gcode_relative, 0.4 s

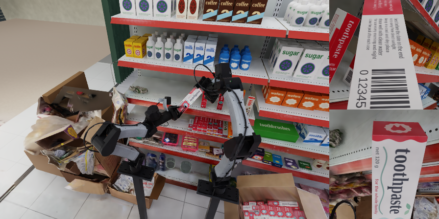R 279 -61 423, 60 56 -57, 3 -73 -69, 81. L 262 26 315, 67 -71 23, -71 -52 47, 31. Camera -564 -102 914, 77 22 -60, 27 -96 0

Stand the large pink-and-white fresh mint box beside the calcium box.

T1 G91 G1 X-0.1 Y-0.2 Z1.0 A-0.1 B-0.1 C0.2 S82.3
T2 G91 G1 X0.6 Y0.7 Z0.7 A0.1 B-0.2 C-0.1 S23.8
